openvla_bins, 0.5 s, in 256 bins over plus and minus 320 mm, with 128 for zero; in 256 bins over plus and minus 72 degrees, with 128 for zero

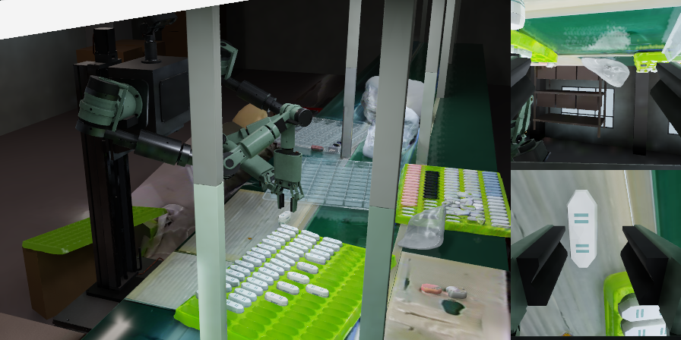R 109 124 1928, 1 94 34, 83 18 -53, 37. L 116 70 2034, 76 55 -35, 57 -29 77, 74. Camera 846, 0 -94 -34

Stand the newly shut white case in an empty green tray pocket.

125 136 132 129 128 128 132 128 128 128 128 128 128 255
